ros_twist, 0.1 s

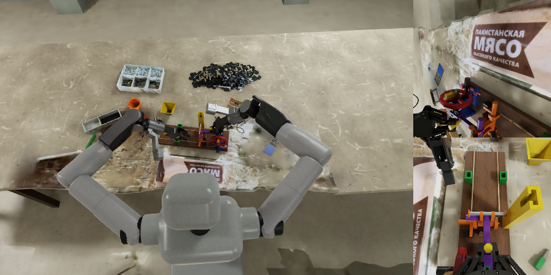R 488 -69 111, 10 61 -78, 99 -17 0, 12. L 443 60 125, 4 -75 -67, 0 67 -75, 19. Camera -122 -22 1145, 48 -1 -88, -5 -100 -1

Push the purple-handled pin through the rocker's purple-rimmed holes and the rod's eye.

right_twist: {linear: {x: -0.006, y: -0.004, z: -0.012}, angular: {x: 0.12, y: -0.07, z: 0.00}}
right_gripper: {position: 0.000}
left_twist: {linear: {x: -0.011, y: 0.014, z: 0.003}, angular: {x: -0.02, y: -0.01, z: 0.04}}
left_gripper: {position: 0.018}
